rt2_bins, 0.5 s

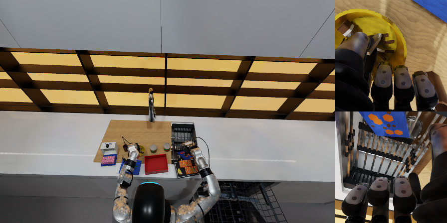R 391 -183 117, -4 17 -99, -98 -17 1, 53, tips -10 -63 143, -9 -130 145, 3 -82 91, 19 -84 92, 32 -91 84. L 417 153 38, -15 -45 -88, 77 50 -38, 4, tips 1 93 133, 0 112 135, 6 89 85, 19 95 84, 32 100 78. Camera -66 -42 963, 71 -1 -71, 1 -100 3

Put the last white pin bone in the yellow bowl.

0 128 128 128 128 128 128 83 128 128 128 128 128 128 128 128 128 128 128 128 128 128 128 128 127 122 131 129 127 255 128 128 128 128 128 128 128 128 128 128 128 128 128 128 128
